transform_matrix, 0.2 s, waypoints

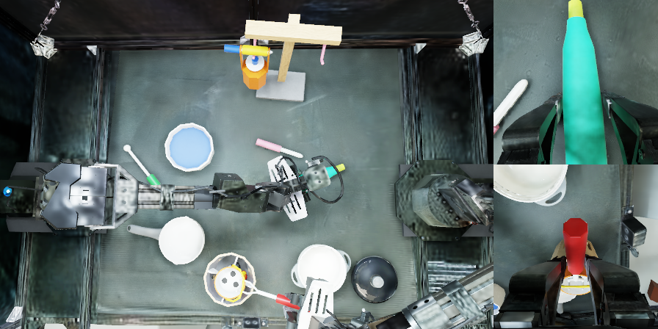R -216 -77 154, 5 29 -96, -98 21 2, 17. L 43 -130 25, 20 -54 -81, -93 -37 2, 41. Camera -3 -5 843, 11 3 -99, 1 -100 -3
right matrix: -0.203 -0.978 0.046 -0.216 -0.934 0.208 0.289 -0.077 -0.293 0.016 -0.956 0.154; gripper: 0.017
left matrix: 0.315 -0.927 0.202 0.043 -0.751 -0.374 -0.544 -0.130 0.580 0.020 -0.814 0.025; gripper: 0.041

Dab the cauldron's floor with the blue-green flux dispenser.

right matrix: -0.203 -0.978 0.046 -0.216 -0.934 0.207 0.290 -0.077 -0.293 0.016 -0.956 0.154; gripper: 0.000
left matrix: 0.317 -0.926 0.207 0.047 -0.737 -0.378 -0.560 -0.132 0.597 0.025 -0.802 0.024; gripper: 0.000
